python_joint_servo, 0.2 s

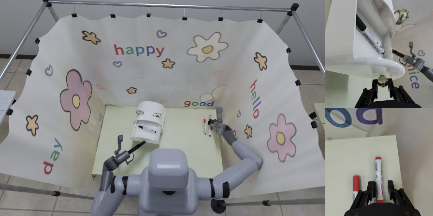R joints 60 55 -93 -72 99 16 -20, 571 -386 64, 64 -4 -77, -5 -100 0, 29. L joints 44 27 -18 -124 -91 44 -10, 312 169 192, 66 -69 -28, -5 -42 91, 21. Camera -86 38 1427, 49 0 -87, 3 -100 1
right.servo_j([1.039, 0.965, -1.623, -1.265, 1.732, 0.283, -0.349])
right.gripper.move(0.029)
left.servo_j([0.760, 0.471, -0.321, -2.160, -1.581, 0.772, -0.174])
left.gripper.move(0.021)

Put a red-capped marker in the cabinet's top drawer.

right.servo_j([1.041, 0.924, -1.622, -1.196, 1.727, 0.290, -0.324])
right.gripper.move(0.034)
left.gripper.move(0.013)
